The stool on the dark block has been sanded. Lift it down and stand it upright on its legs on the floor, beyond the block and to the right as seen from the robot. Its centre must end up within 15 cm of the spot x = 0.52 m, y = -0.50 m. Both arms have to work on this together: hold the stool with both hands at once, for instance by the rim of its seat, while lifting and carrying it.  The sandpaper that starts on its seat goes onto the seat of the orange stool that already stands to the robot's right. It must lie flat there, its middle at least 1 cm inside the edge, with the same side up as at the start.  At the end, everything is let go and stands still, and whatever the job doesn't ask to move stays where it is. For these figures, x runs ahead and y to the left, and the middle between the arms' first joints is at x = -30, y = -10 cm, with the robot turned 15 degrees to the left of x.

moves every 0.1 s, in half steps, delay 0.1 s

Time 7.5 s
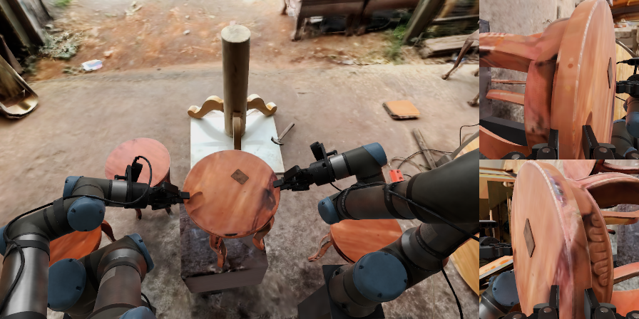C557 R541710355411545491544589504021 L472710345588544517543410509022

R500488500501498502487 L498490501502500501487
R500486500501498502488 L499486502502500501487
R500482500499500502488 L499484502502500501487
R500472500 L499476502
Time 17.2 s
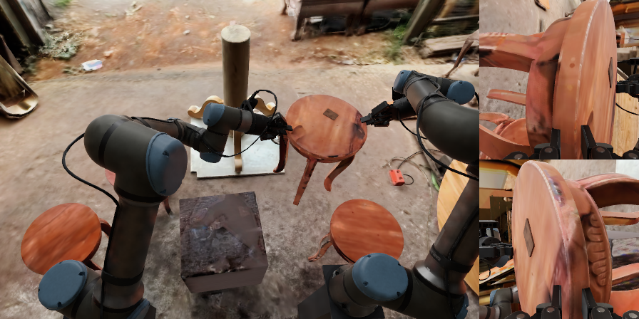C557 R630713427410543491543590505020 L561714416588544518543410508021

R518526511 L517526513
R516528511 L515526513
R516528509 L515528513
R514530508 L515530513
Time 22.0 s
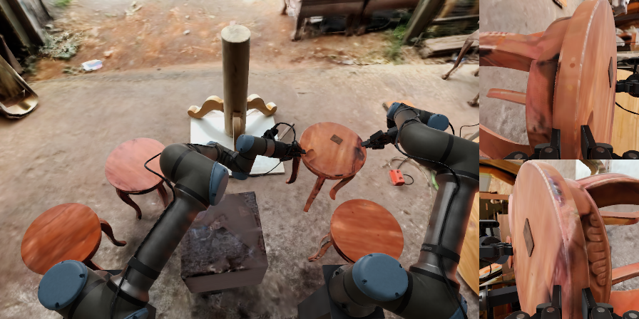C557 R658776445410543491543590506020 L589776434588543518543410508021

R510532501 L510530507
R510534501 L511532505
R508534500 L509532505
R508536502 L509534505
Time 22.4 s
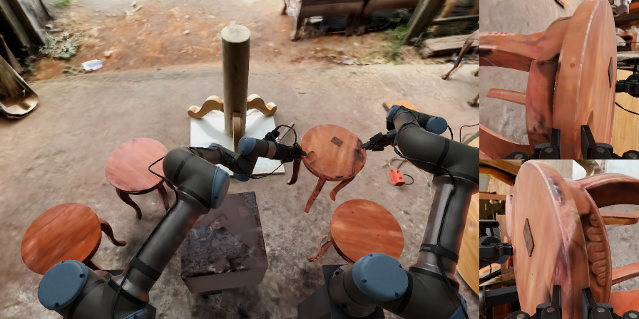C557 R660781446410543491543590506020 L590782435588543518543410508021

R508534502 L509532507
R508534500 L509534505
R506536500 L507534504
R506536500 L507534504
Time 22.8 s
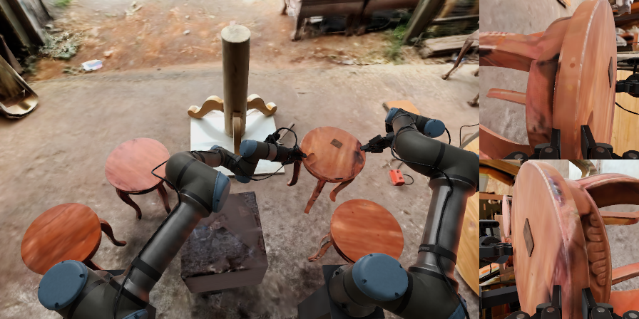C557 R662787447410543491543590506020 L592787436588543518543410508021

R504534499 L505532504
R502524499 L506522502
R501522496 L502520501
R501522498 L501520502
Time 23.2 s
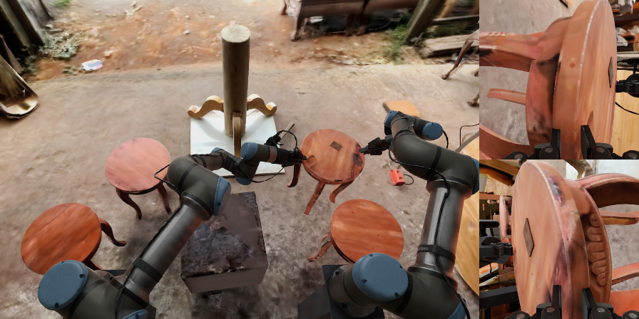C557 R662791447410543491543590506020 L593792436588543518543410508021

R501526496 L502524501
R501526496 L502522501
R501522496 L502520501
R501520498 L501518502
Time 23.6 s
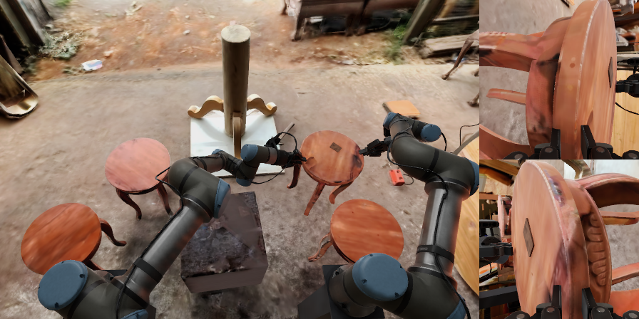C557 R663795448410543491543590506020 L593795436588544518543410508021

R501518498 L502516501
R499518496 L500516500
R499516496 L500514500
R499514496 L500514500
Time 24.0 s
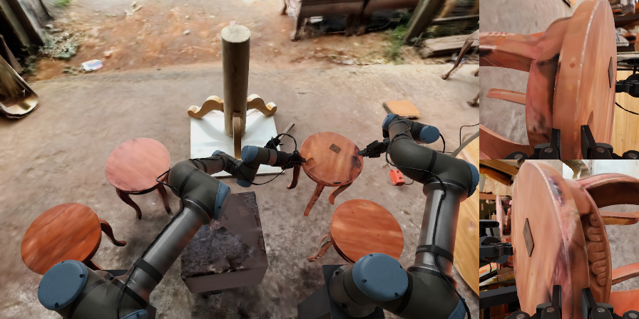C557 R663797448410543491543590506020 L593798437588543518543410508021

R499514496 L500512500
R497514495 L500512500
R497512495 L500510500
R497512495 L500510500
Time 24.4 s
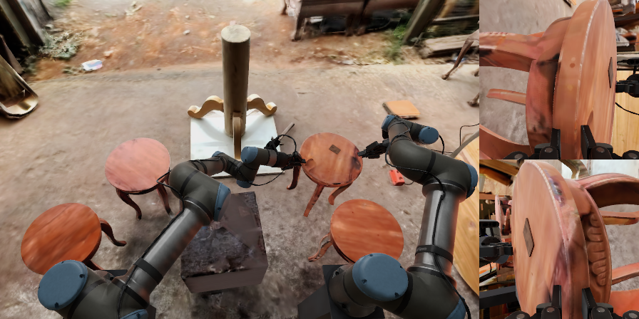C557 R663799448410543491543590506020 L593800437588543518543410508021

R497512495 L498508499
R497510495 L498508499
R499508498498500499514 L500506500499498502514
R499506498498500499508 L500506500500498500507
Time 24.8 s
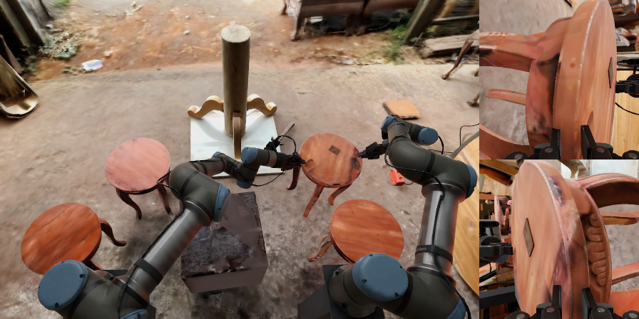C557 R663800448410543491543590506020 L593800437588544518543410508021

R497508497498498499514 L500506500500498500513
R495508495500498500506 L502504501
R493510496 L502504501
R493510496 L502508499
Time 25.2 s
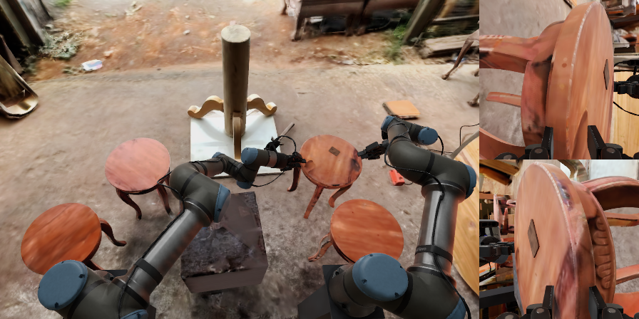C557 R663801447411544491543590506034 L594801437588543519543410508034

R496504499 L501510498
R495508496498500501506 L501510498499500502506
R495508496498500501506 L501512498499500502506
R495510496498500501506 L501512498499500502506
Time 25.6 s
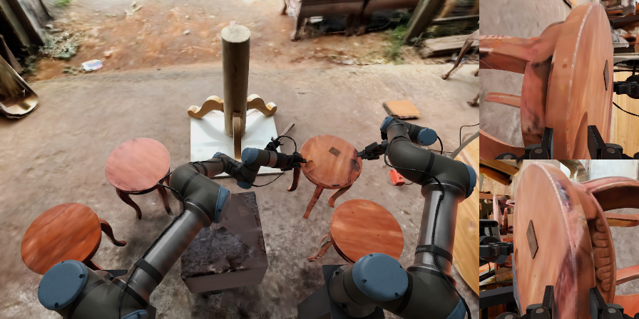C557 R663801448410543491543590506040 L594801437588544518543410508040

R495510495 L502512501
R495510495 L501512498
R495508495 L499512498
R495506496 L497510497
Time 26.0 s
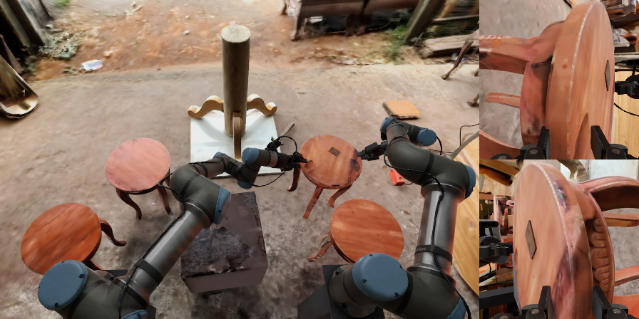C557 R663802448410543491543590506040 L595802437588544518543410508040

R495506496 L498508499
R497506497 L498508499
R497506495 L498506499
R497506495 L498506499
R497506495 L498506499
R499504498
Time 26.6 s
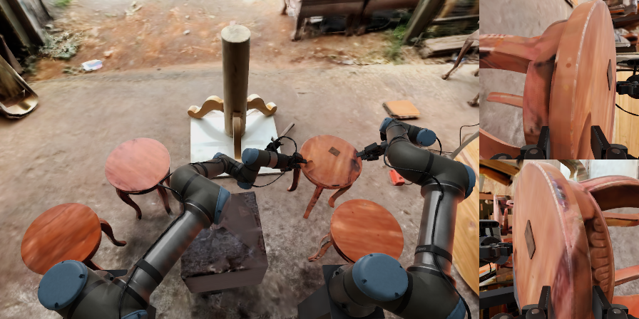C557 R662802448410543491543590506040 L594802437588544518543410508040

R497504497 L498504499
R497506495 L498504499
R497506495 L498504499
R497504495
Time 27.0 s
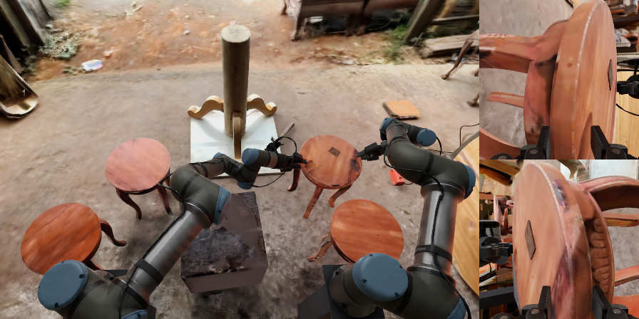C557 R662802448410543491543590506040 L594803437588544518543410508040

R497506495
R497506495
hold
R497506495
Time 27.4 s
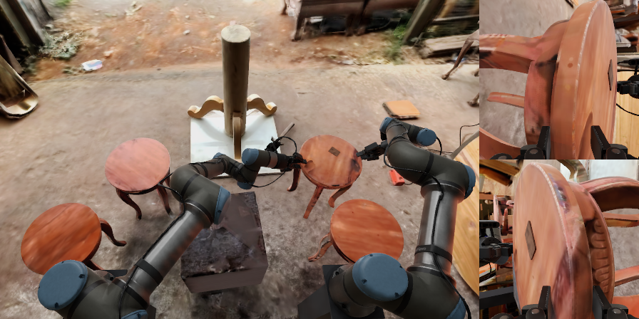C557 R662802448410543491543590506040 L594803437588544518543410508040

R497506495
R497504495
R497504495
R497504495
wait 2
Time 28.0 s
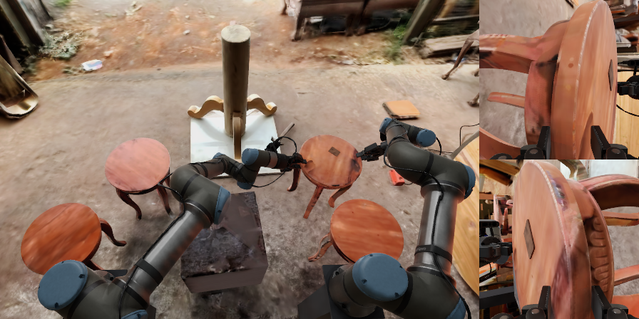C557 R662803447410543491543590506040 L594803437588544518543410508040

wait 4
R508498502500500500526 L494498498500500500526
R514496502500500500526 L487496496500500500526
R520496503500500500525 L482492497500500500525
R513502497500500500512 L490488499501500498511
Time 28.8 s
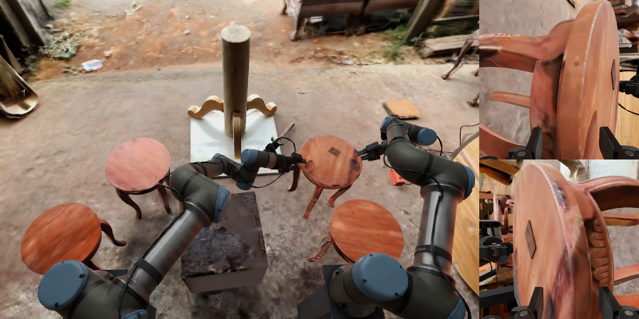C557 R664801448410543491543590506066 L592803436588544518544410508067

R515494500500500500506 L488484499501500498506
R517488499500500500506 L486478498500500500506
R520476502500500500506 L484470498500500500506
R515476498 L490464499
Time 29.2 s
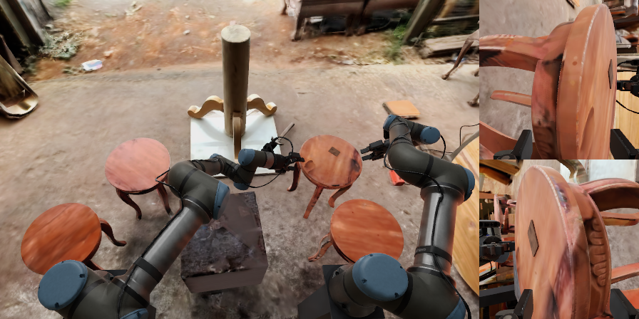C557 R667799448411544491543590506072 L589801436588544518544410509073

R511474497 L492462500
R508480500 L496474501
R504490501 L500484500
L502494501
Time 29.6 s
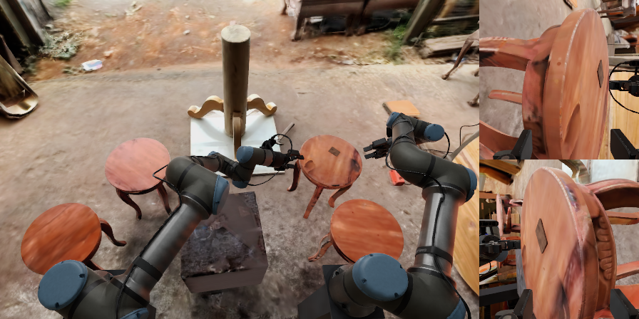C557 R668796448410543490543590506072 L588796435588544519543410509073

L502496501
L502494501
L502494501
L502496501
L502494501
L502494501
L502496501
L502494501
L502494501
L502496501
L502494501
L502488501
L496470501499498502500
L487440501498494506500
L478412496497490510500
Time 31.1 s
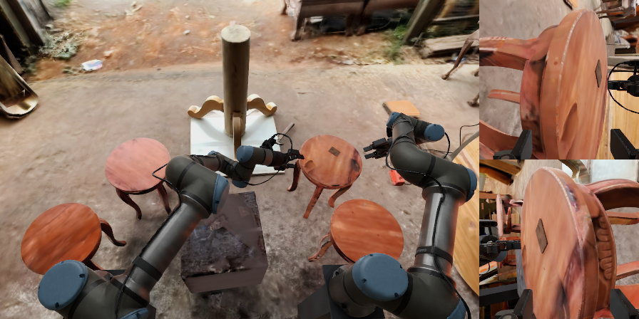C557 R668796448410543490543590506072 L587793435587545519544411510073

L468392487497488512500
L456380473495488511500
L443372459494486513500
L432374446496486513500
